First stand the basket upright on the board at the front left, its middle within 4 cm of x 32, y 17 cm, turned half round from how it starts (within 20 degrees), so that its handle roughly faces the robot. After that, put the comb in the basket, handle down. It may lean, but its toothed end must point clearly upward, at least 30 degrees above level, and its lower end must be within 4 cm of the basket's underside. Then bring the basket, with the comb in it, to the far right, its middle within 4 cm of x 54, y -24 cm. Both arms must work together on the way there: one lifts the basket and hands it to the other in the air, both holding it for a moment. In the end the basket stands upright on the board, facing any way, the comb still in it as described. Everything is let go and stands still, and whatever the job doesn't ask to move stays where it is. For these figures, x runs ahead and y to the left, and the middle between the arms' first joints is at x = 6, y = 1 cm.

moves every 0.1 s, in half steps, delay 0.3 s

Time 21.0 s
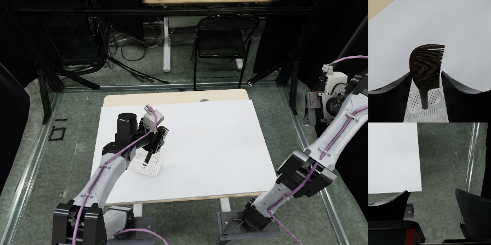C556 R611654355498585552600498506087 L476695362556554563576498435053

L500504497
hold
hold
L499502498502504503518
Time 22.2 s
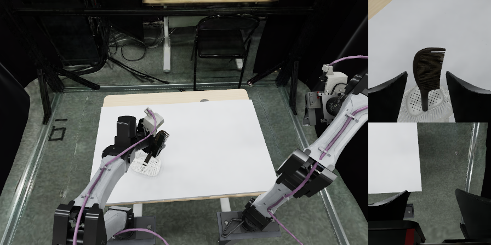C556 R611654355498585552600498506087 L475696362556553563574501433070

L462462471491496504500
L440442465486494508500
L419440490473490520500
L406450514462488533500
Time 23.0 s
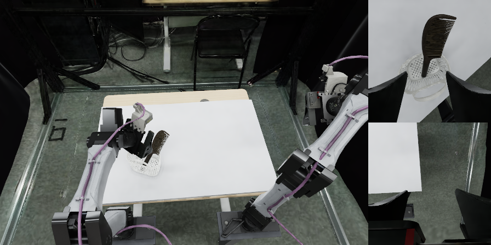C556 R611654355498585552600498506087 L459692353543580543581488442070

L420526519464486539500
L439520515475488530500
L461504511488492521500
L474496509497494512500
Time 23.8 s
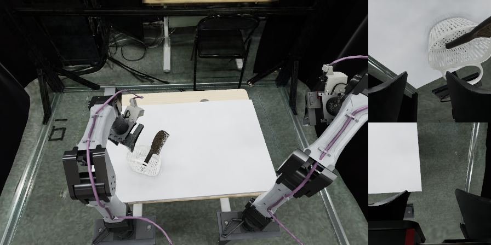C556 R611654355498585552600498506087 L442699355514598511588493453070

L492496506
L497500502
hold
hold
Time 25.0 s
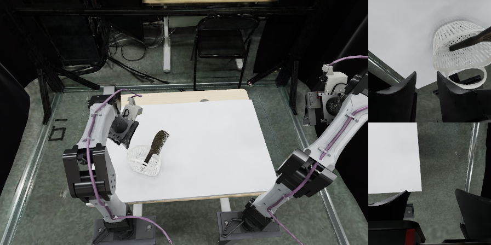C556 R611654355498585552600498506087 L440702357512598513589495456036

L515532489
L512524489
L512516489
L512512489
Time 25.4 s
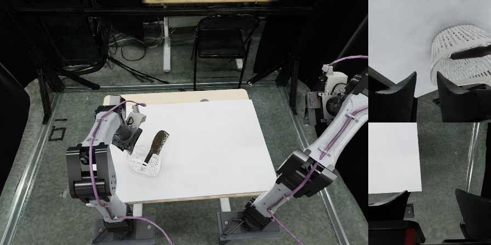C556 R611654355498585552600498506087 L442711356511598514589496455036

L512510489
L512510489
L509504491
L505500496
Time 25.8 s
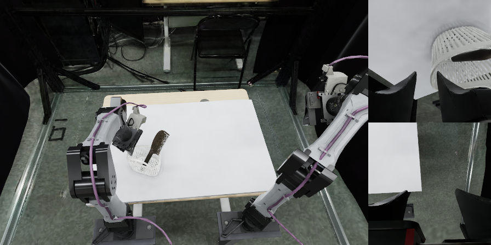C556 R611654355498585552600498506087 L442713356511598514589496455036

L503496500
L502496499
L500496500
hold
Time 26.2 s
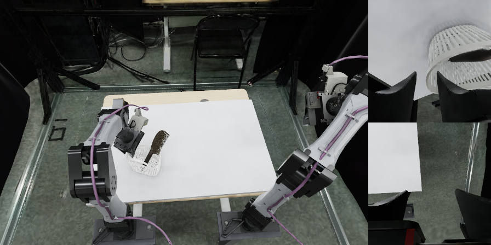C556 R611654355498585552600498506087 L444714354512599512588496453036

hold
hold
hold
R500500500500500500460 L500500500500500500464
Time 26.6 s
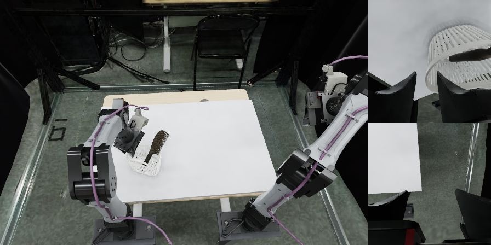C556 R611654355498585552600498506087 L444713354511598513588496453036

R500500500500500500460 L500500500500502500464
R500500500500500500470 L500500500500500500484
R500500500500500500492
hold
hold
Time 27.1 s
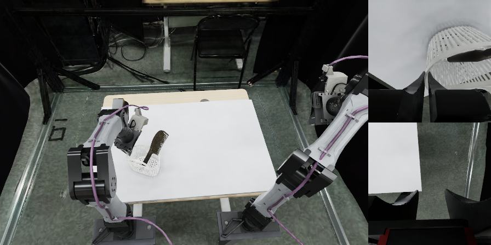C556 R611654355498585552600498506045 L444713355512598514589496454005

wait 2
R480506500501494502500 L499492498
R463510500502490503500 L500482500
R416524500506474505500 L509456506
R370530498510460507500 L522428516502502499496
R331530499515448511500 L563426553508506497496
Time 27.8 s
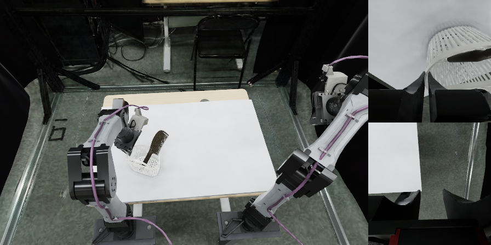C556 R611655355498586551600499506041 L444713354512598514589496454005

R321530499518444511500 L601442577509506496496
R321536499518442514500 L629470582502504496496
R323542498515442517500 L633490574495500496496
R323546495513444518500 L630492574495496496496
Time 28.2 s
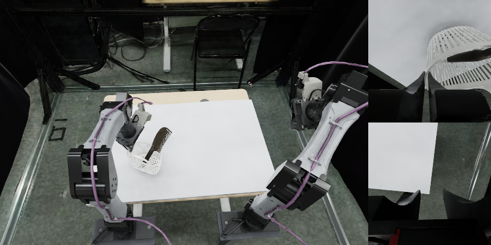C556 R589661355484583554596500528041 L451703359511598514585498448005

R324548489511446519500 L627490576496496495496
R325548484509448519500 L611490568499496496496
R325548481506450518500 L597494558499496496496
R329550479503452518500 L567496541498494497496
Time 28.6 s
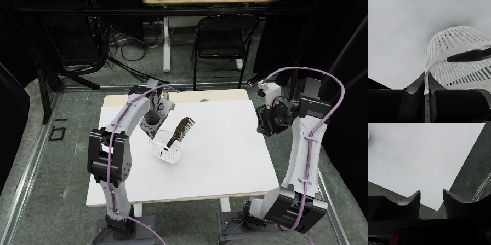C556 R566667357465578553583499555041 L471702369511599510582497443005

R334554475500452517500 L548496532499494496496
R351552472499458516500 L526498518498494497496
R367550473498462514500 L515498511499494498496
R402546475493472510500 L510500507
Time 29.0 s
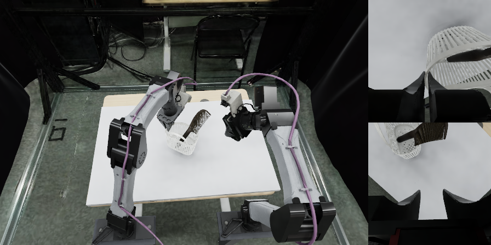C556 R534674358443570544559497581041 L486701378512599510582496442005

R432542475488480507500 L509502506
R464532477488488504500 L509502506
R479522481492492503500 L509502506
R487520482492496503500 L508502504
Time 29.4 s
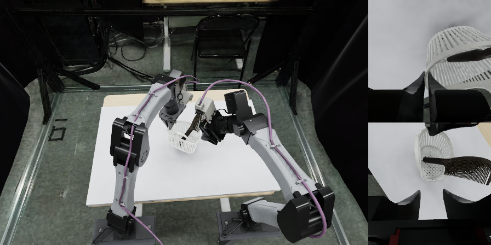C556 R516679358433566535544497590041 L486701379511599510582497443005

R489518481492496503500 L507500503
R490520480492496503500 L506500501
R490520480492496503500 L504500499
R491514484494496502500 L504500499
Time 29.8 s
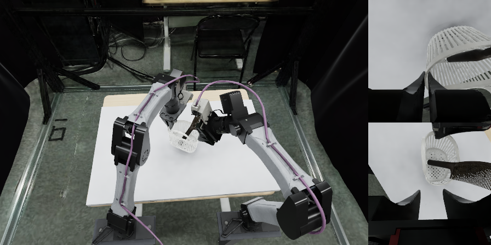C556 R515679358432565534543497590041 L487701379511599510583496444005

R493504490
R496500495
hold
hold
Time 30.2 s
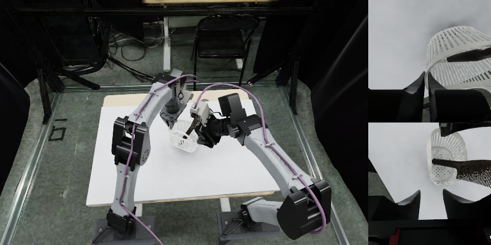C556 R514682356431566531541500591041 L487701379511599510583496445005

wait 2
R495506504501500502500
R488512507502500503500
R471530511502500506500
R459546515502502506500
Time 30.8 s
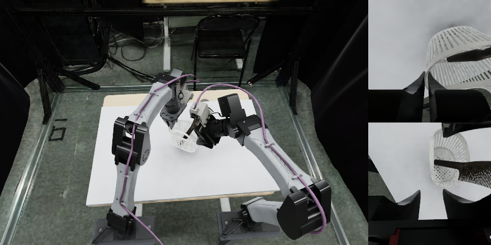C556 R513682355431566530541501591041 L487701379512599510583495445005

R459552512
R468556511490504497500
R482542513492506496500
R491530514494508495500
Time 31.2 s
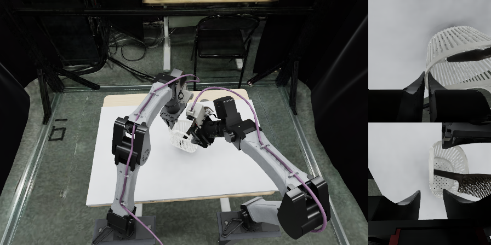C556 R507685358427560532539498592041 L487701379512599510583495445005

R500520510496508495500
R501514509498506494500
R506512508498506494500
R506512508499504496500
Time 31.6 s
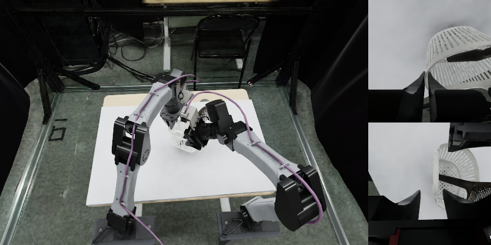C556 R503690358426560531539501592041 L487701379512599510583495445005

R506512508499504496500
R506512508499504496500
R506510508499504496500
R505506506
R502502503
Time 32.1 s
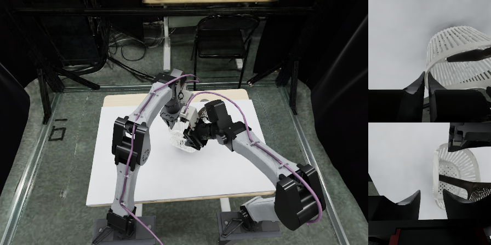C556 R503691359427561531540501592041 L487701379512599510583495445005

hold
hold
hold
hold
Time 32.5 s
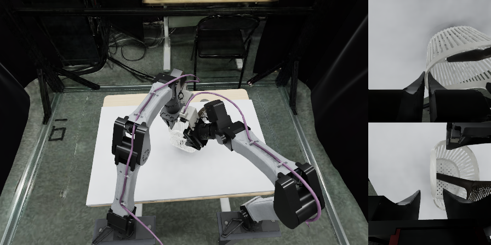C556 R503692359428562532541500591041 L487701379512599510583495445005

R500500500500500500460
R500498500500500500460
R500500500500500500481
R499500498498500501495
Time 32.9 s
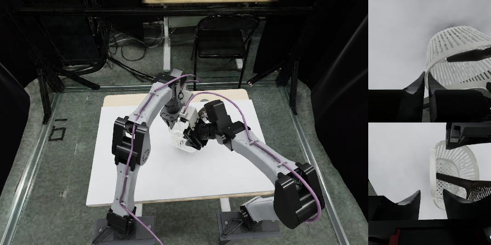C556 R503692359429562532541500591019 L487701379512599510583495445005

R499500498498500501495
R499500498498500501495
hold
hold
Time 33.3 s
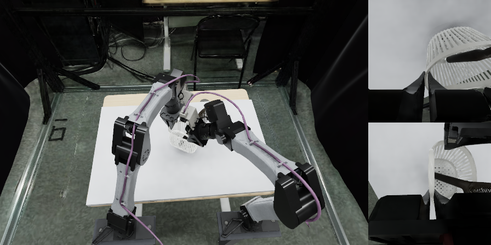C556 R503692360429562532541500591006 L487701379512599509583495444005

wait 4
L500500500502500499531
L500500500502500499531
L499500498500500500522
L495500494
L495500494
L496500495
L496488495
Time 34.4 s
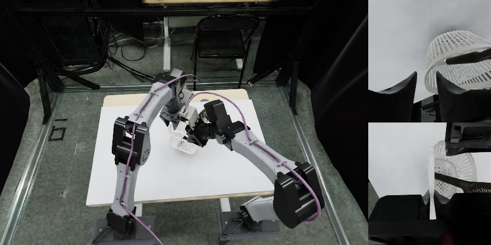C556 R503692359429562532542502591006 L488701380513599511583495445035

L496476495
L492444496
L490416503
R506498505502502499495 L456424490505502496500
R513498511502506499495 L423446479505502496500
R530498525502514499495 L400462464
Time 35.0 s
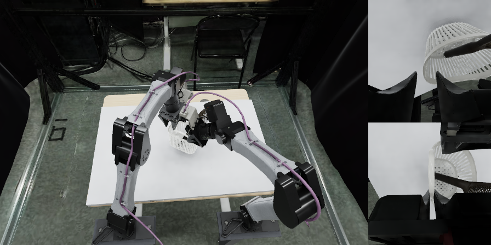C556 R503692359429562532542501591006 L487693377511599508583495445035

R545500539500520497495 L395456460
R570500558500532497495 L424462466506506501500
R582500572501540494495 L447474474503508500500
R592502582501546494495 L469488485500508500500
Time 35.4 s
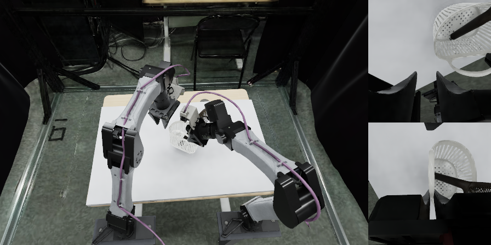C556 R506692362430562534545501589006 L475687373513599509584494447035

R596500591501550494495 L479496491
R597492600504552495495 L485496493
R596482605506552495495 L488494494
R597474613509552496495 L486494495
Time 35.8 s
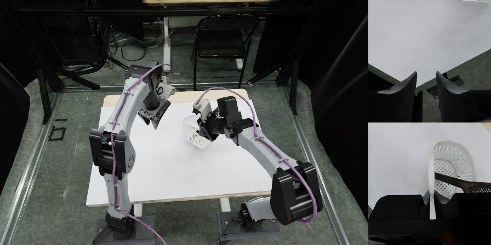C556 R517695369438565544559501581006 L470684370513599509583494445035

R599472616509554496495 L486494495
R601476615508554494495 L489494495
R603480611506554495495 L495494496
R584500592506544495495 L498496497
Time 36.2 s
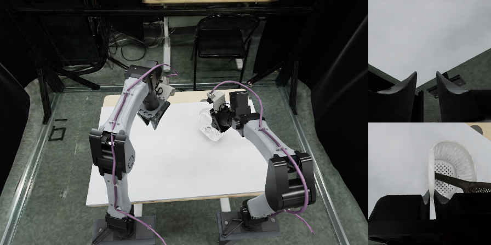C556 R532697383452567557577500564006 L469684370513599509583494444035

R566518573508536497495
R541526547508524497495
R528528529505518496495
R524526512500514497495
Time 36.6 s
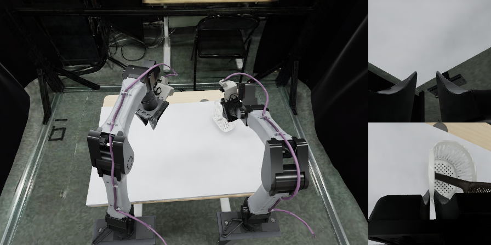C556 R545699396467567566589498546006 L468683370513599509582494443035

R521530505496512498495
R519520506497510500495
R519512506499510498495
R519510506499510498495
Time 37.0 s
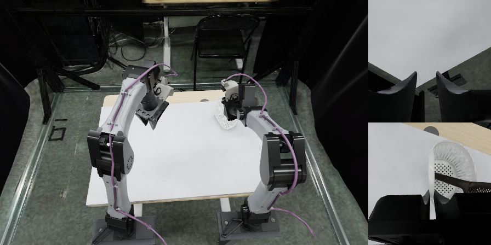C556 R547703400470566569591497542006 L468683369513599509582494443035

R519510506499510498495
R519510506499510498495
R519510506499510498495
R515510504499508498495
R513510501499506498495
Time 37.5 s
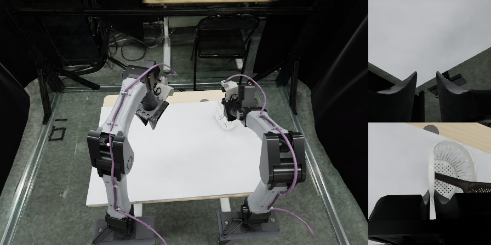C556 R547703401470565570591497542006 L468683369513599509582494443035

R509508499496506498495
R506508498
R506508498
R504506499
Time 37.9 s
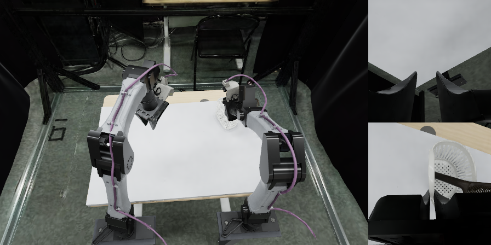C556 R548703401472565571592496540006 L468683369513599509582494443035

R503506498
R503504498
R502504499
R502504499
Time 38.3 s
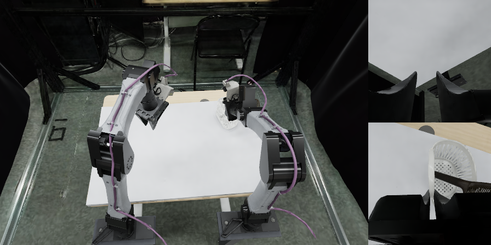C556 R548704401473565571592496539006 L468683369513599509582494443035

R502504499
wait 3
R501502502500500500535
R503502500500500500535
R498496501503498500525
R489476505510494503500
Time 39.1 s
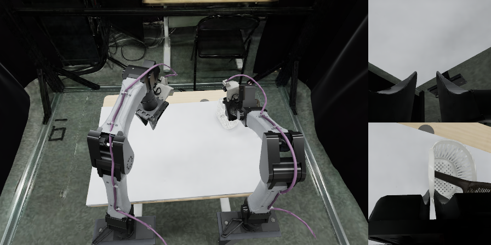C556 R549705401474567570593496538015 L468683369513599509582494443035

R486474505509494506500
R488476504509494506500
R490478503508494504500
R493472490505494504500
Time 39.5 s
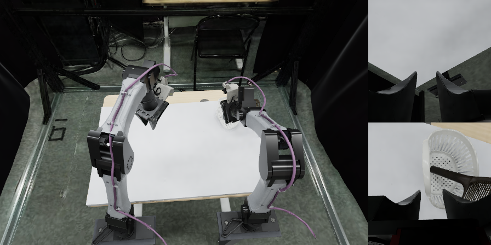C556 R550708401477569569593495536040 L468683369513599509582494443035

R499466478504496502500
R513446453
R522434432
R524418431
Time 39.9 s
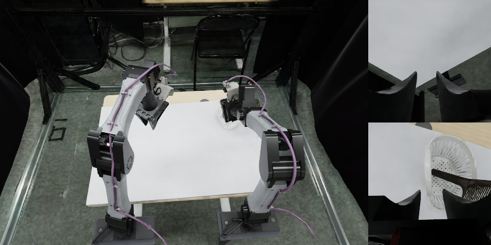C556 R550705401475567570593496537040 L468683369513599509582494443035

R519408441
R512428462504496499500
R508438484507496500500
R504454502507496500500
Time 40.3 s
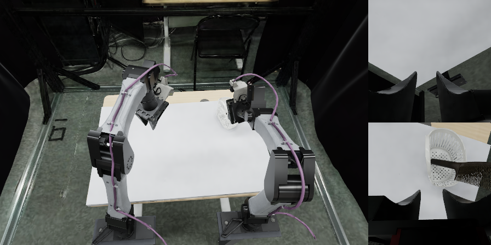C556 R554692388475568569593497536040 L468683369513599509582494443035

R500466507506496498500
R499474508506496498500
R499476508506496498500
R499476508504496499500
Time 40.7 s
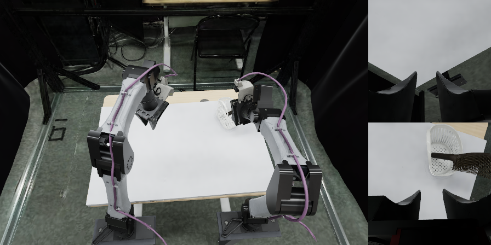C556 R555687385475567569593497536040 L468683369513599509582494443035

R499476508504496499500
R499480508
R499490506
hold
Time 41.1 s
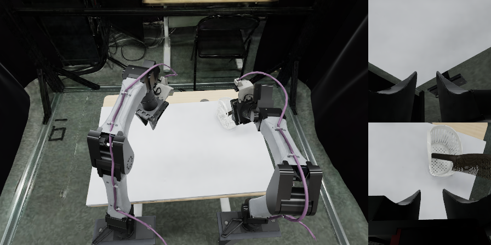C556 R555686385474567570593497537040 L468683369513599509582494443035

hold
hold
hold
hold
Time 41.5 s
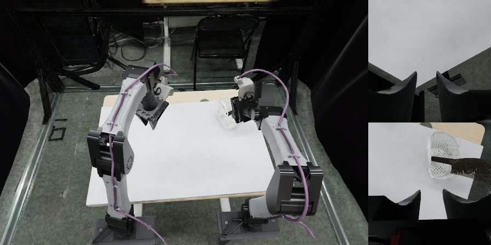C556 R554684386474566570592496538040 L468683369513599509582494443035

hold
hold
hold
hold
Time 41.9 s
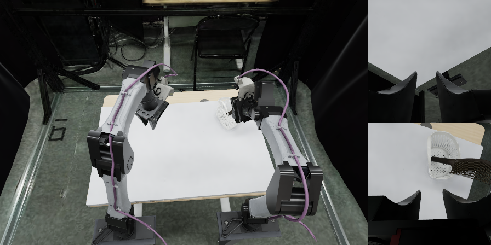C556 R554684386474566571592496538040 L468683369513599509582494443035

hold
hold
hold
hold
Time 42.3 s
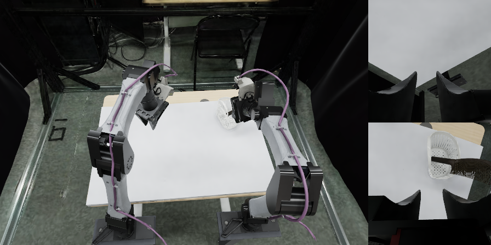C556 R554684386474566571592496538040 L468683369513599509582494443035

hold
hold
hold
hold
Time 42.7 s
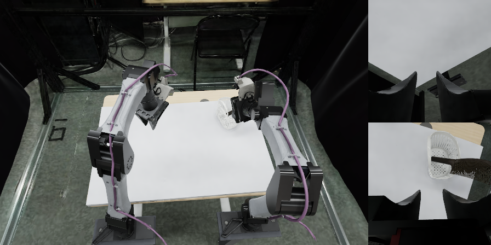C556 R554684386474566571592496538040 L468683369513599509582494443035

done
